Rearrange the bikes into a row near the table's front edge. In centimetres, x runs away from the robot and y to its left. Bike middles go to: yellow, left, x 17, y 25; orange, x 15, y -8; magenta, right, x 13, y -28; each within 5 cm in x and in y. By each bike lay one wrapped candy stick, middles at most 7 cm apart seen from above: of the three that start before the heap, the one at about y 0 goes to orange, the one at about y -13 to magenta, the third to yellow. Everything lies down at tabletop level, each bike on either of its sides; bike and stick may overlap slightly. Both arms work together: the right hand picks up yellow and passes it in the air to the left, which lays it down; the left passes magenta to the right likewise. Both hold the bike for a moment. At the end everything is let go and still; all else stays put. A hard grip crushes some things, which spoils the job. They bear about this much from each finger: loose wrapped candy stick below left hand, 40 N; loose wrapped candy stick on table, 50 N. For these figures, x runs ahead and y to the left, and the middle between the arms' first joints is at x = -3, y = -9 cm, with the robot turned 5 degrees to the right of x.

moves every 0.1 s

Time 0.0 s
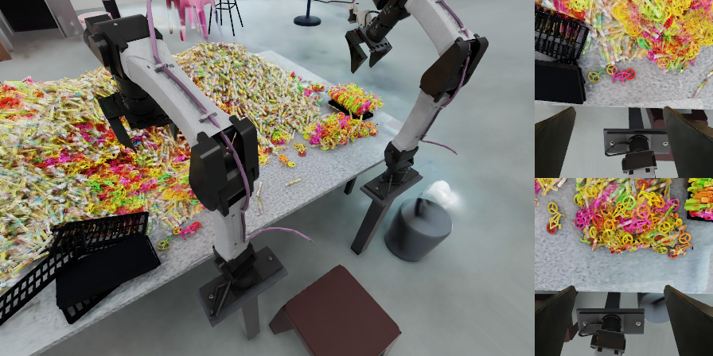C546 R580591475471587539582502557087 L433593374472588538582502557087

R495505494500496499500 L501505499499504500500
R490510489500493498500 L502509498498508500500
R478522475499484495490 L504520496496518501495
R467527463501476494490 L505526495495527503495
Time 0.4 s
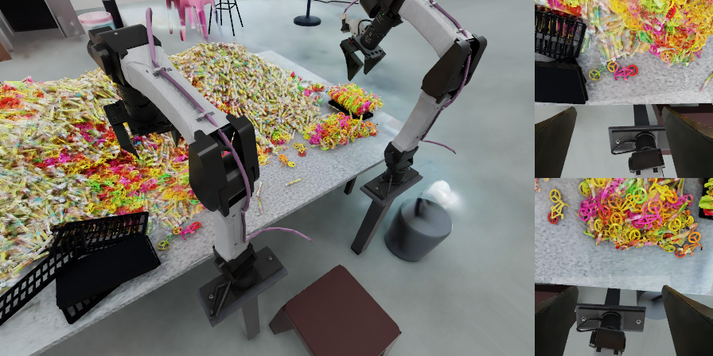C546 R574598470470590532576502565080 L433599373477591535587503549084

R461532454502471492487 L508532492494535503493
R460535453502469491492 L509532491494540504500
R461537453502469491488 L509532492495542505494
R461539455502469491492 L509533493495543505500
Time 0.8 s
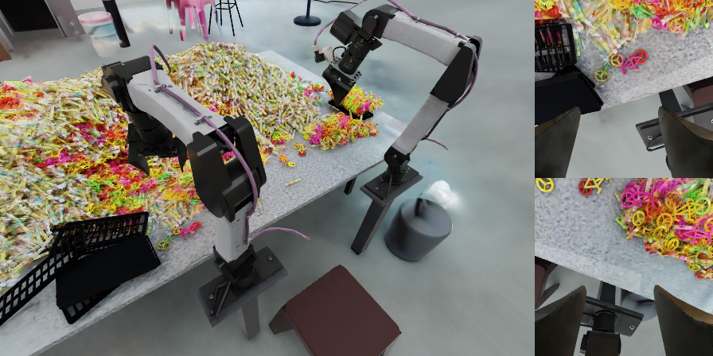C546 R559612453470594518547498588065 L436614370490594531599506515077

R461539454502469491488 L508533493495544505494
R460540455501468491492 L508534493495545504495
R459543455500468489488 L508534494495545504493
R459545455500468489492 L507534495495545504500
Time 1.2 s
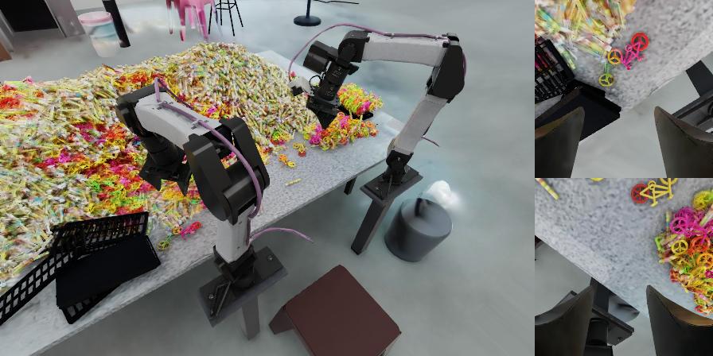C546 R544625436475597507512496599050 L438628365502597523596505473069

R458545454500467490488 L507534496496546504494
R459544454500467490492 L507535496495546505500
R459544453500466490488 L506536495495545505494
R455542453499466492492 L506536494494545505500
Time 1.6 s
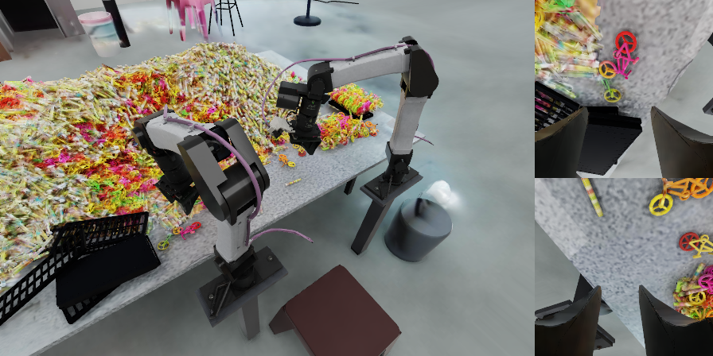C546 R532643421490599499476498597035 L441642363509599513576501435061

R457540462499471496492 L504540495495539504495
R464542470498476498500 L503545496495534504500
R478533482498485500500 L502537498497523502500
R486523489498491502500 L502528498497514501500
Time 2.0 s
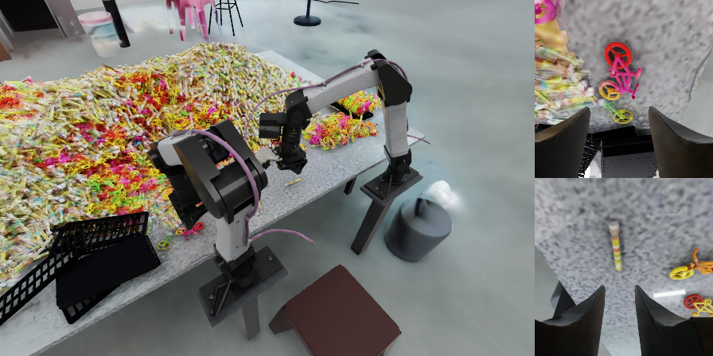C546 R522657413494600497456500590029 L442656361509599506553500415058

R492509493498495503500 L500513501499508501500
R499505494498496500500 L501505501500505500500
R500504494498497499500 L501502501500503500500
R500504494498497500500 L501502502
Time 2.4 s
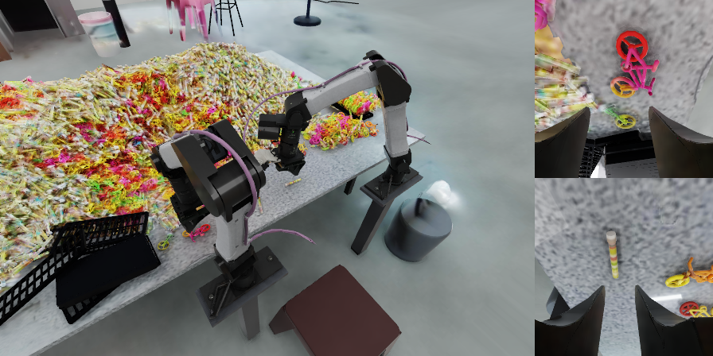C546 R521658413493600497455500589029 L442658361508600505550500413058

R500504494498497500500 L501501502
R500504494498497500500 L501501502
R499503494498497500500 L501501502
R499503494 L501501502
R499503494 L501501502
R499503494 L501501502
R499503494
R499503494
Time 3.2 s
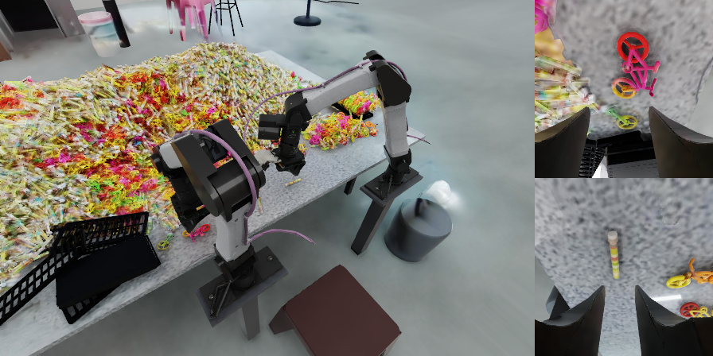C546 R521658413493600496454500589029 L442658361508600505549500413058

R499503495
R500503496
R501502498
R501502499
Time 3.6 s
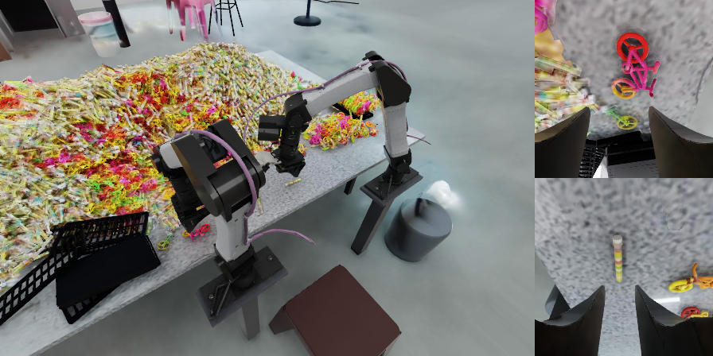C546 R521658411493600495452502588029 L442658361508600504549500413058

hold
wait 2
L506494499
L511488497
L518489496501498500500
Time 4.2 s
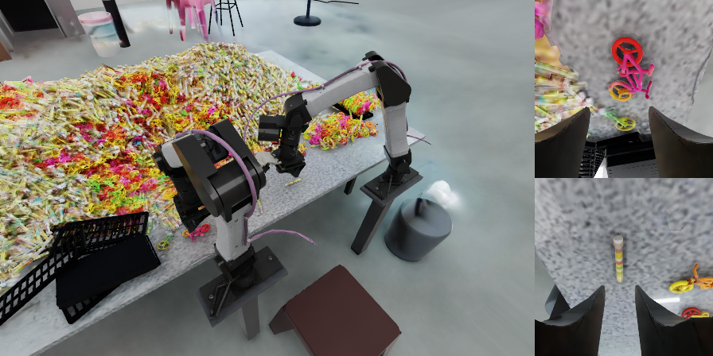C546 R521659411493600494452502588029 L444658361509600503547498412058

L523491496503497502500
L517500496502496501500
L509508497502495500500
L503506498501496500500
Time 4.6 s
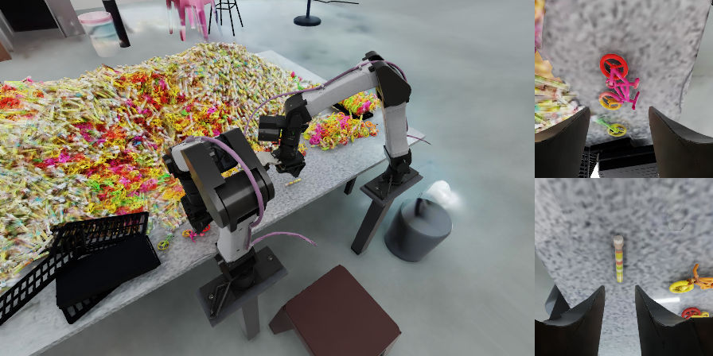C546 R521659411493600494452502588029 L449659360508600504547500412058

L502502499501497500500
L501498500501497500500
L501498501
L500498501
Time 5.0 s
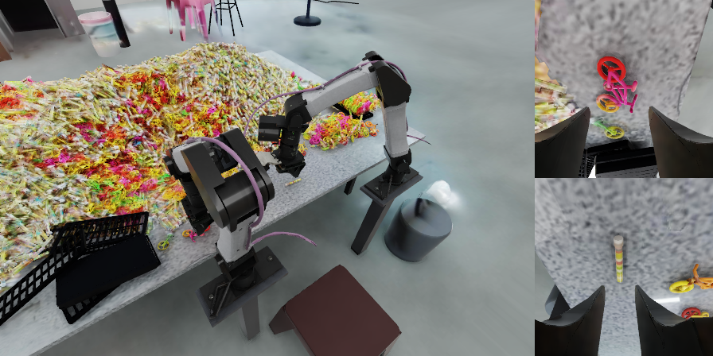C546 R521659411493600494452502588029 L449659359509600504548499412058

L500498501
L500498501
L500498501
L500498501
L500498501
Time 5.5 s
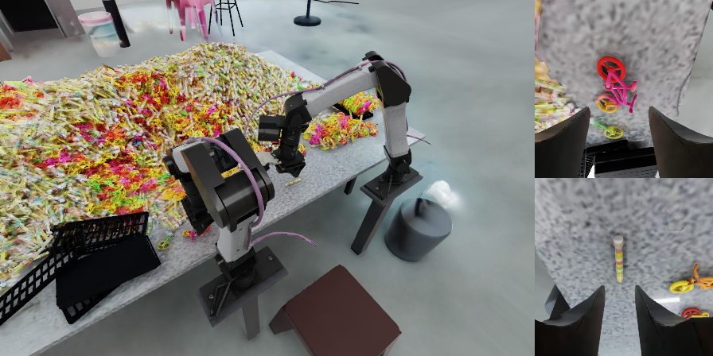C546 R521659411493600494452502588029 L449659359509600504549499413058

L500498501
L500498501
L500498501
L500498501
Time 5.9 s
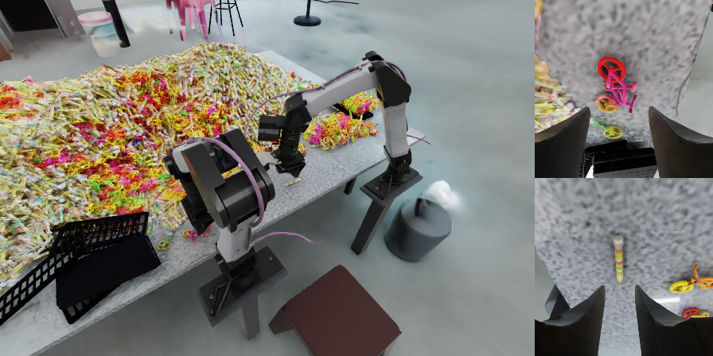C546 R521659411493600494452502588029 L449659360509600505550500413058

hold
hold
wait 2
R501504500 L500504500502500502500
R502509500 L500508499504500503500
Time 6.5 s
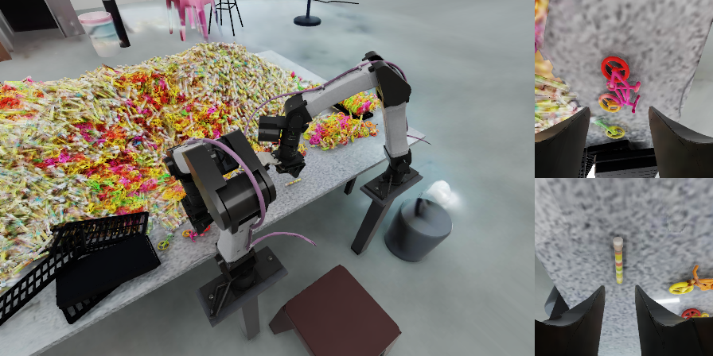C546 R521659411493600494452501588029 L449660360507600507550503413058

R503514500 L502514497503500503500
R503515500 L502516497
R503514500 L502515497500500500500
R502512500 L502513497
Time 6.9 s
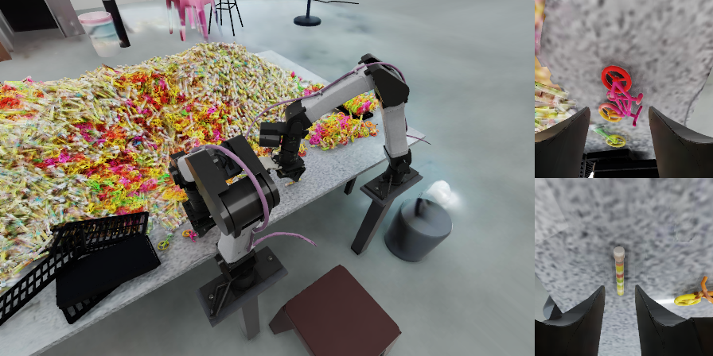C546 R522664411493600494452502588029 L449664360504599511550508414058

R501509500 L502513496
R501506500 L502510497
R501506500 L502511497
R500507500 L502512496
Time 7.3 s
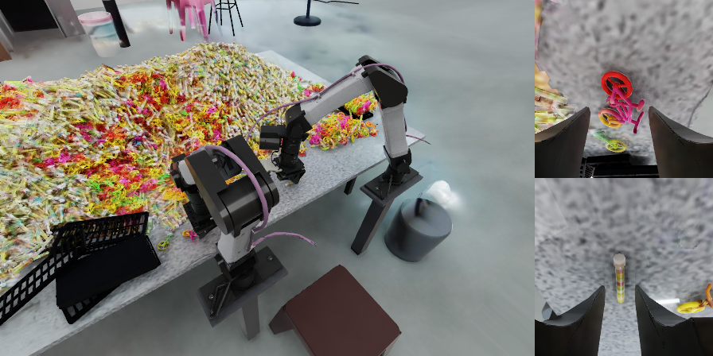C546 R522667411493600494452501588029 L449666361503599512550509414058

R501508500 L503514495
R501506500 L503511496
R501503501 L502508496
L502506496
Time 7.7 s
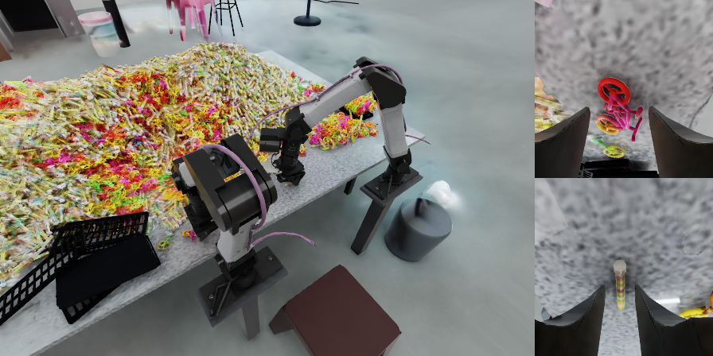C546 R522669411493600494452502588029 L449667360503599512550509414058

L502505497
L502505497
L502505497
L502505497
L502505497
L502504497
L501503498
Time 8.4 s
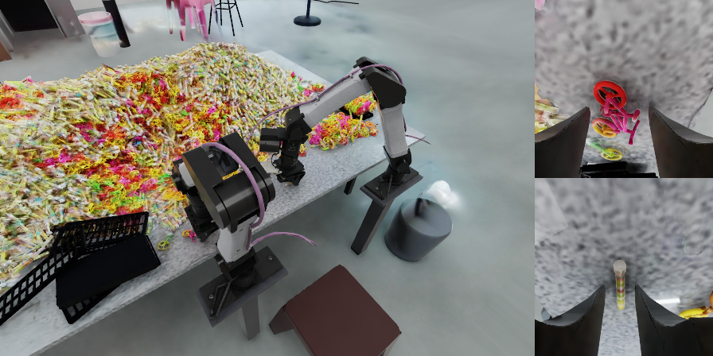C546 R522669411493600494452502588029 L450668360505599510550507414058

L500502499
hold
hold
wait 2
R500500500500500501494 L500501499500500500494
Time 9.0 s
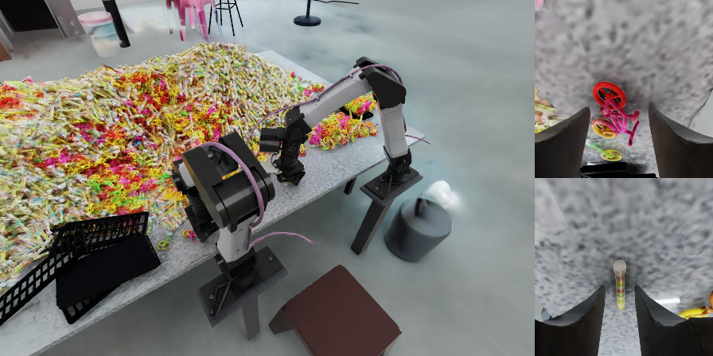C546 R522669411493600495452501588028 L450669360505599510550506414057

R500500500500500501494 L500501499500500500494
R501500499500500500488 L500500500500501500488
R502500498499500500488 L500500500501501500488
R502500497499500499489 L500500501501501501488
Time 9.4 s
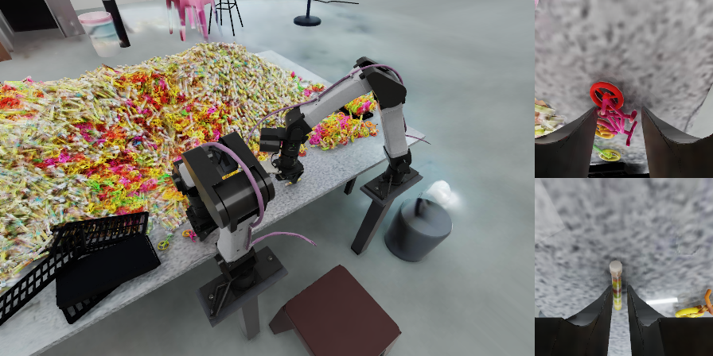C546 R521669412492600496452499588012 L450669359505599509550506414042

R503500497498499499492 L500500502501501501488
R503500497498499499495 L500500502501501500488
R503500496 L500500501501501500488
R503500496 L500500501501501500494
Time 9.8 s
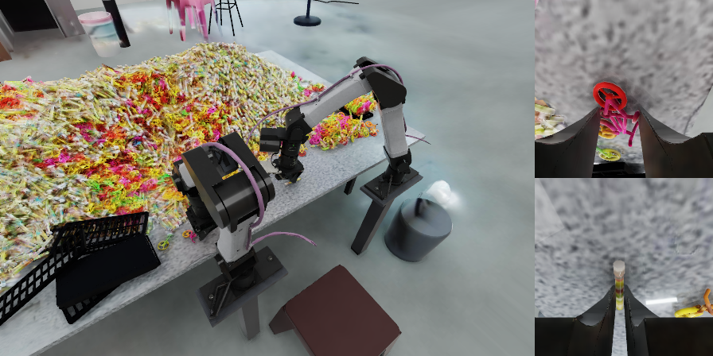C546 R521669412492600497452499588008 L450669359504599509551506414037

R503500496 L500500502501501500494
R503500496 L500500502501501500494
R503500496 L500500501501501500504
R502500496
R502500496
R502500496
R502500497
R502500497
R502500497
R502493497 L501492502
R502486497 L501484502
R501467497 L500461504
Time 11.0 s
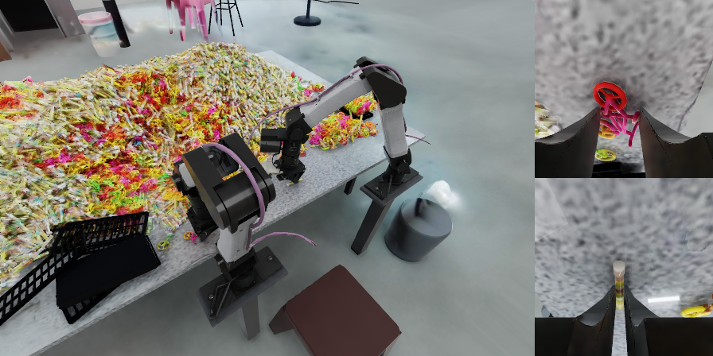C546 R523669411495600495452502588008 L451669358506600508551504414037

R495447500 L496439509504499501500
R500440517501491508500 L501433530508489498500
R510440533500482512500 L511440541509479492500
R529455548501473510500 L523453545507471485500
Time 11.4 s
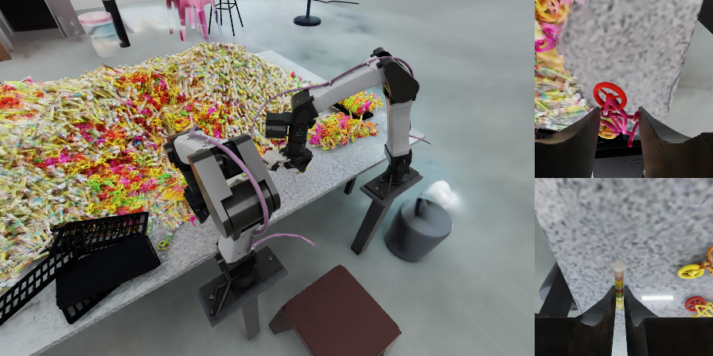C546 R530655415497600492444505583008 L454649364512599510558501419037

R544473559502468506500 L530463544505465479500
R543497555502467503500 L534466543504463477500
R535511549502468504500 L537466544504461476500
R518524533502476504500 L539464545501462475500
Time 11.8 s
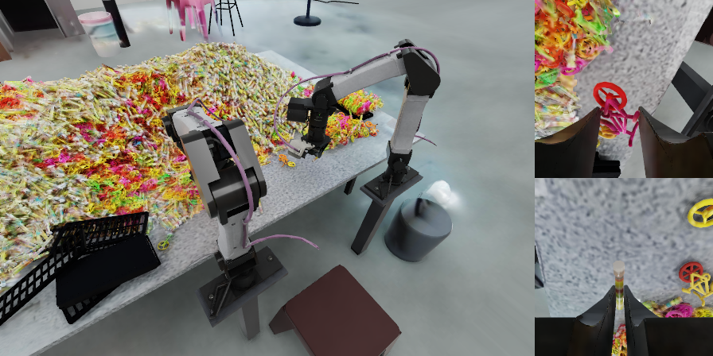C546 R546657431499600490425506566008 L463640377528594520581489442037

R503530522502484505500 L540463544499462473500
R496521512502490504500 L541462545495463472500
R498515508501495501500 L542461544492465470500
R498509507 L542460545489467469500
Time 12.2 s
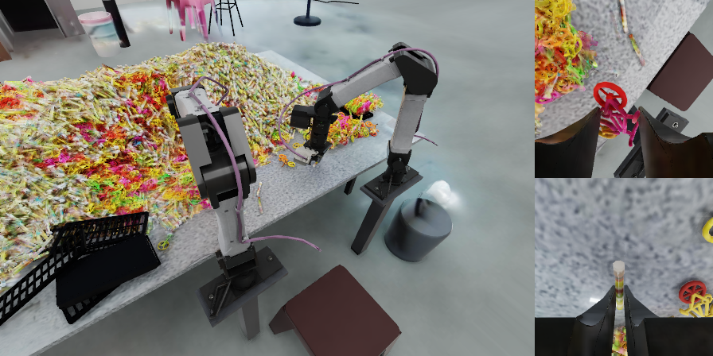C546 R547665433497599490418503557008 L474631391544586528589463473037

R496506507 L542460544487468469500
R497504507 L542459544485470468500
R497502507 L542458544484472467500
R497500506 L541458543482474467500
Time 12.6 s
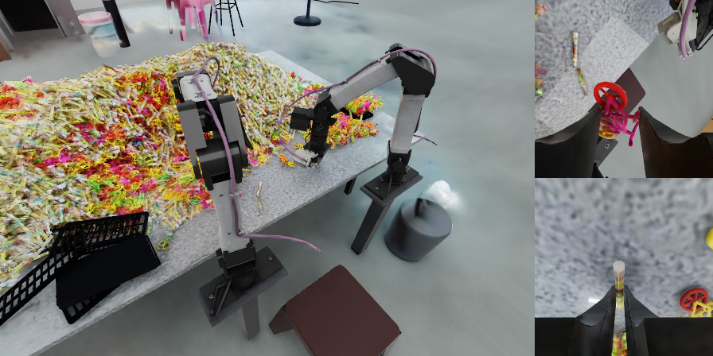C546 R547667433497599490418504557008 L486622405560574531577436504037

R497499507 L541458542481475466500
R497498507502500502513 L540457542480476466500
R497498507502501501513 L539457542480478465500
R497498507502501501509 L537457540480480466500
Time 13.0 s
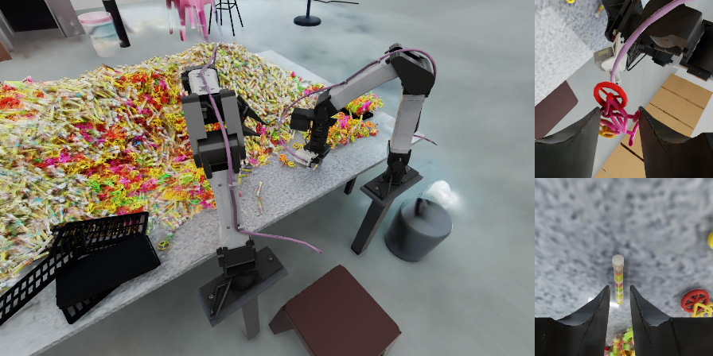C546 R547667433497599490418504557020 L497613419573558535549419531037

R496497507 L535458536479482467500
R496490506 L528464526481486473500
R496482505 L521470517483490478500
R494460503502500503500 L512479509488494485500
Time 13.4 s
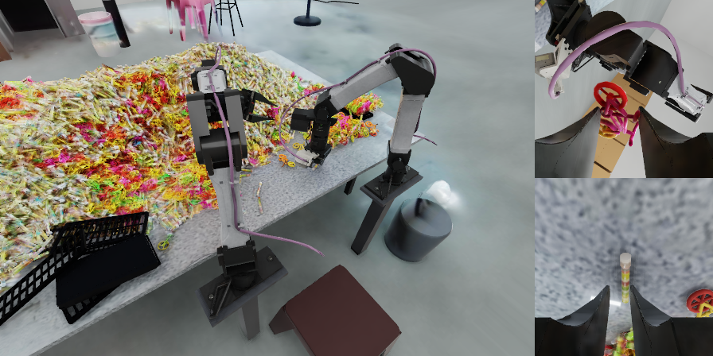C546 R548667433499599489418506556020 L504606427581545538525415547037

R489438502503500507500 L507487505492496491500
R477429502505495522500 L504492502495498495500
R471431501506489533500 L504495501496499497500
R475442497506484537508 L503496500498500498500
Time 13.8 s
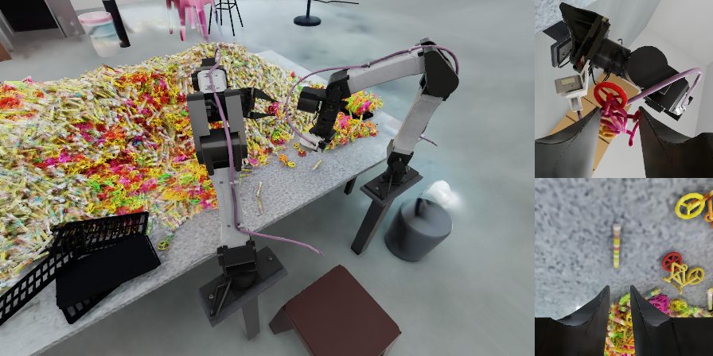C546 R545648433482598492416489553021 L505603428582542539518417553037

R479453494506481537508 L503497500
R485462493506480534509 L503497500
R485463493506480533505 L503497500
R485462493505480534506 L503497500
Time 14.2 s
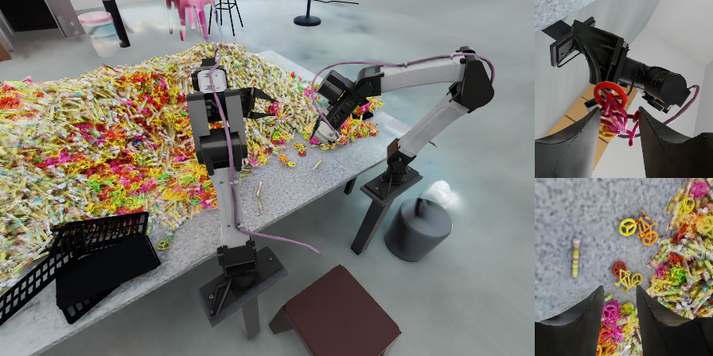C546 R539636430447584490419453534032 L505603428582542539518417553037

R486461494505480534500 L503497500
R486461493505480535506 L503497500
R486460491506479535505 L503497500
R488460489506479535507 L502498500
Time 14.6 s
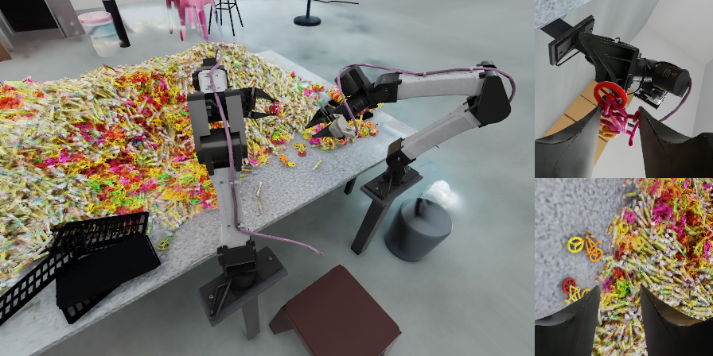C546 R534626429421559481438423517040 L506603428583542538517417553037

R489460487505478535500 L501498500
R490460486505478534506
R491461485504478534500
R492461484504479533506
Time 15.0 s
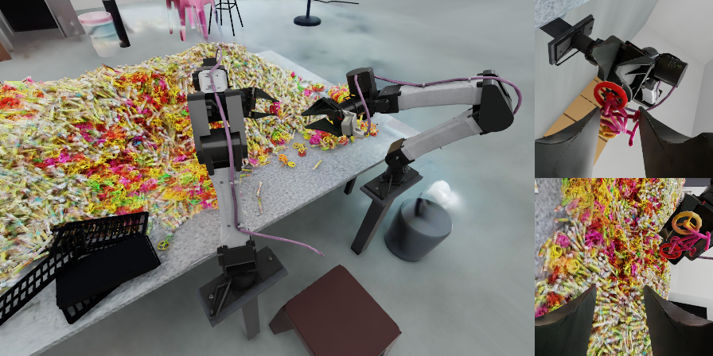C546 R529613427409524467475403499048 L506603428583542538517417554037

R493466484503479531500
R487474482500481525505
R481481481497483518500
R480492486493489507500
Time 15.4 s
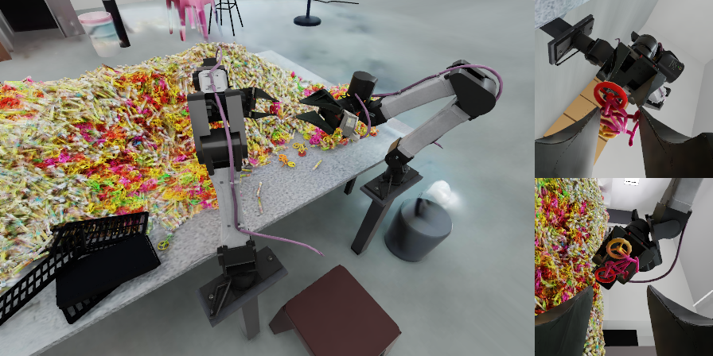C546 R523603422414496449512401489053 L506603428583542538517417554037

R482499489492494499500
R489496496494499498500
R493488501
R495485505499503502500
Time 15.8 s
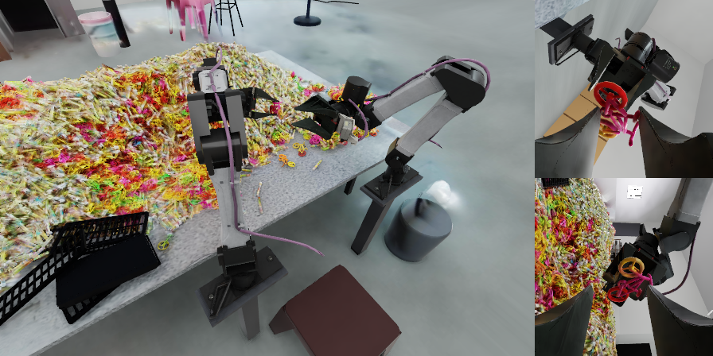C546 R521606419417496445508400495053 L506603428583542538517417554037

R495485505500503503500
R495484505500503503500
R495485505500503503500
R495485505500503503500
R495485505500503503500
R495485506500503503500
R495485506500503503500
R495486506500503503500
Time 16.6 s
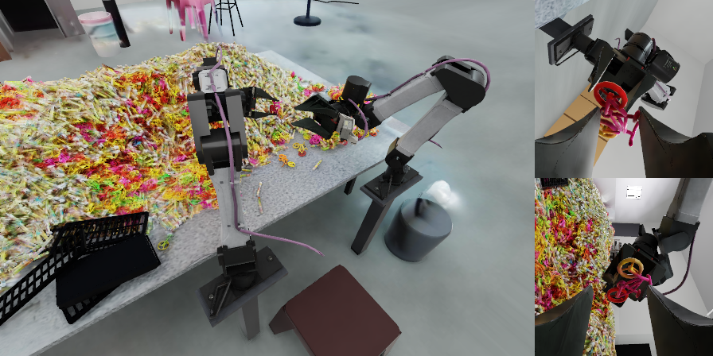C546 R521606419417496444508400495053 L506602428583541538517417553037

R496487505500503503500
R496487505500503503500
R496487505500503503500
R496487506500503503500
R496487506500503503500
R496489505500503502500
R497491504500503502500
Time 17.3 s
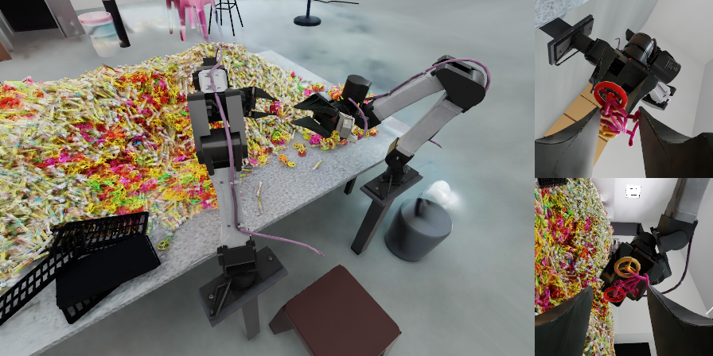C546 R521605419417495445509401495053 L506602428583541538517417553037

R497491504500503502500
R497491504
R498491504
R498491504
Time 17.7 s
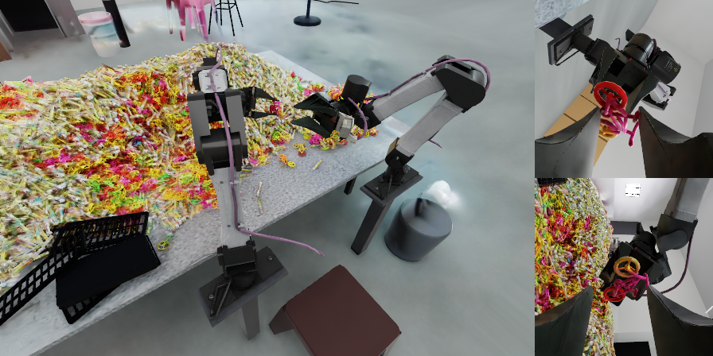C546 R520605419416495445509401495053 L506602428583541538517417553037

R498491504
R498491504
R498491504
R498493503
R499495502
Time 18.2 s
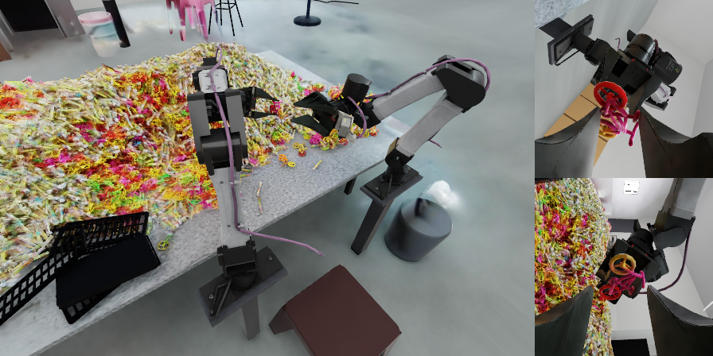C546 R520603420416494447510401495053 L506602428583541538517417553037

R500497501
R500497500
R500497500
R497497499
R494497498500499500500
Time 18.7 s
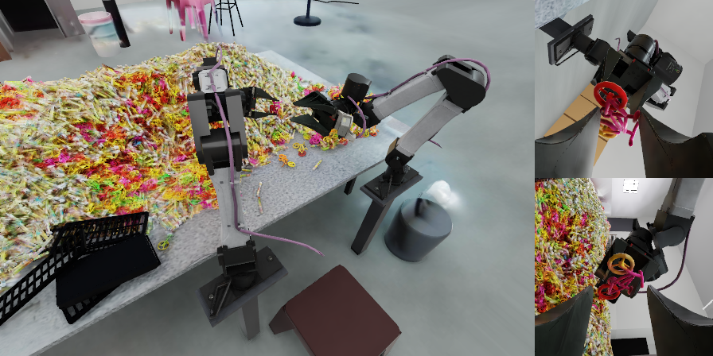C546 R519602420416494447511401495053 L506602428583541538517417553037

R487497496499499500500
R482500496498499499500
R481503497497500498500
R484502498
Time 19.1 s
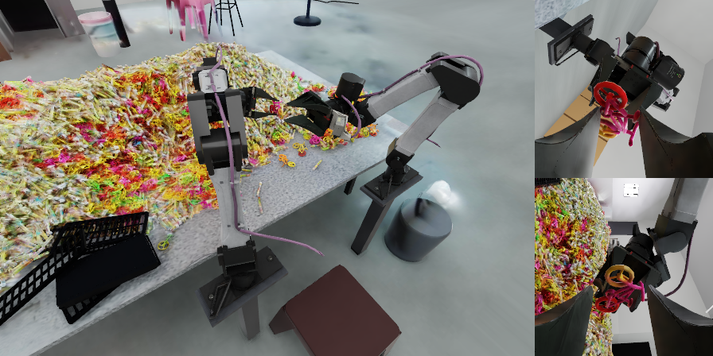C546 R515602418417494445510401497053 L506602428583541538517417553037

R487500498
R489500499
R489500499
R490500499
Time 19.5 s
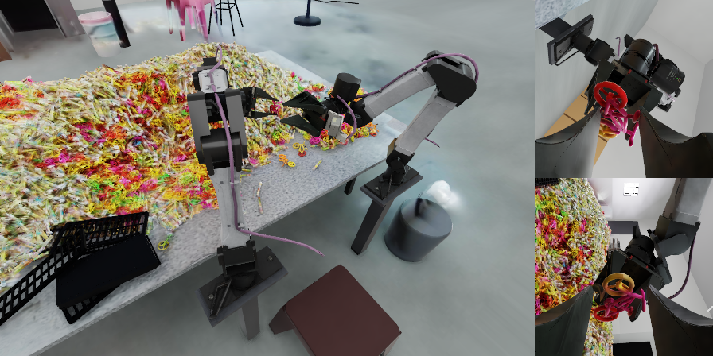C546 R511601417416493446510400498053 L506602428583541538517417553037

R490501498
R491501498
R493503500
R495503501
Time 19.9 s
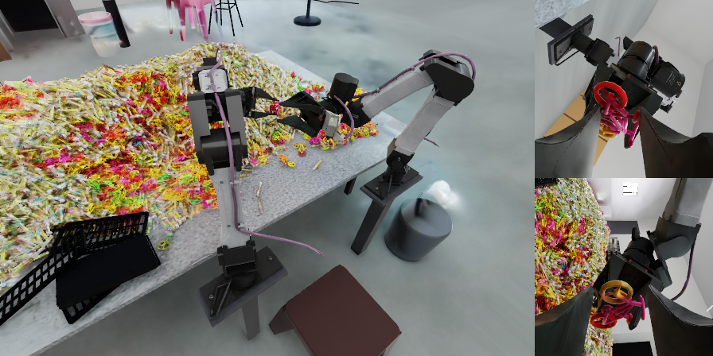C546 R509601416416493446510400498053 L506602428583541538517417553037

R497503501
R497502501
R498502501
R498503500
R498503500
R498503500
R498503500
R498503500
R498503500
R498503501
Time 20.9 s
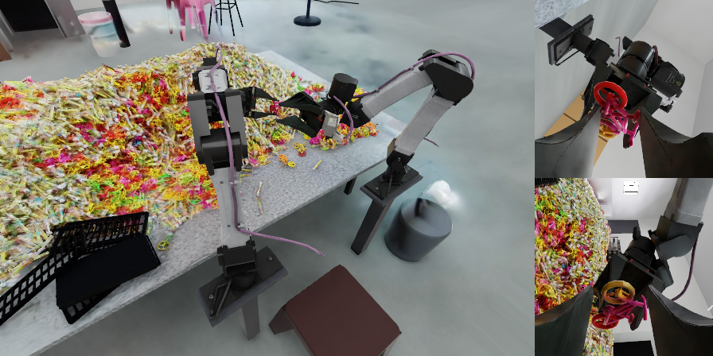C546 R509601416416493446509400498053 L506602428583541538517417553037

R499502501
hold
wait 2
R500499500501500501494
R500499500501500500494
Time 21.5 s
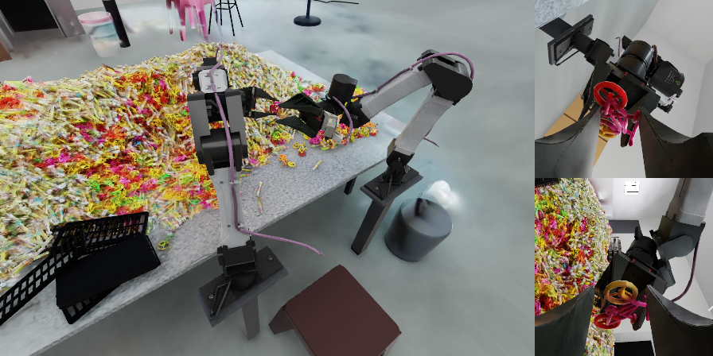C546 R509602416416493446509400498049 L506602428583541538517417553037

R500500500501500500488
R500499500500500500488
R500499500500500500488
R500500500500500500488
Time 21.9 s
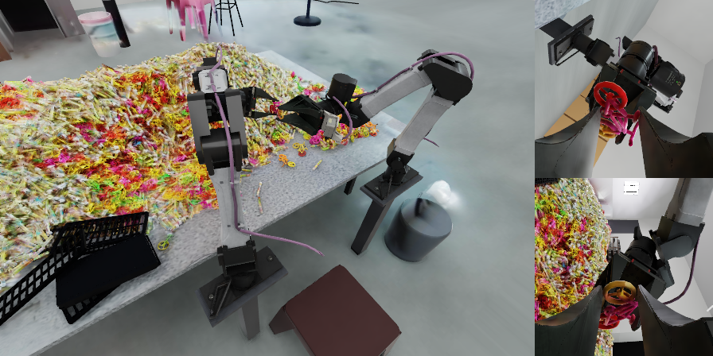C546 R509602416416493446510400497033 L506602428583542538517417553037

R500500500500500500488
R500501500500500500488
R500501500499500499488
R500501500499500499494
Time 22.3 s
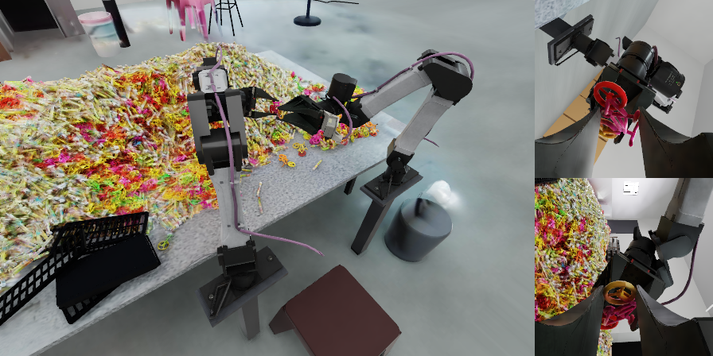C546 R509601416416493446510401497031 L506602428583542538517417554037

R500501500499500499494
R500501500499500499494
R500501500499500499504
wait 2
L500500500500501500518
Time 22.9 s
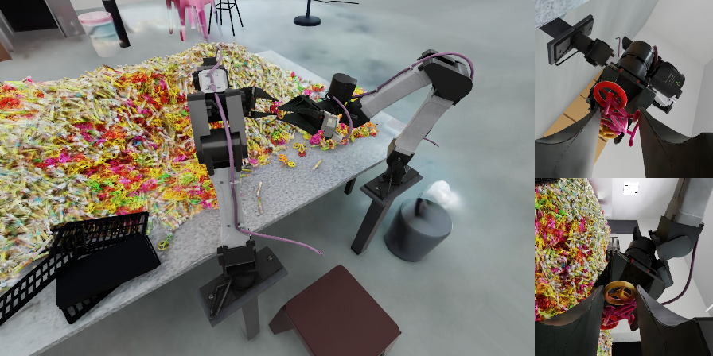C546 R509601416416493446510401497031 L506602428583542538517417554040

L500500500500501500518
L500501501500500500512
L499503502
L499504501
